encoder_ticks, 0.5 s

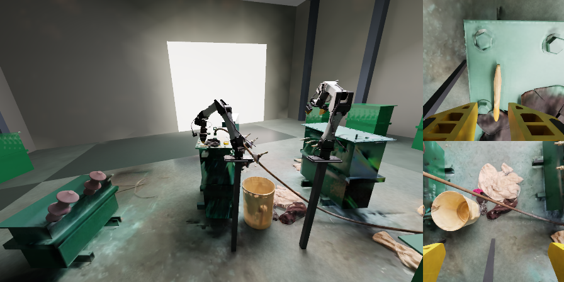R joints -13 78 97 -83 -6 -10, 278 -355 305, 46 1 -89, -1 -100 -2, 94. L joints 43 120 91 -60 -1 -47, 288 588 46, 0 4 -100, 100 2 0, 27. Camera -1019 492 457, 96 1 -30, 2 -100 0
1898,2932,3156,1100,1979,1932,94,2539,3408,3082,1365,2036,1509,27

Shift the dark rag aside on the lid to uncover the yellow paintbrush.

1898,2932,3156,1100,1979,1932,94,2534,3454,3058,1399,2052,1517,26
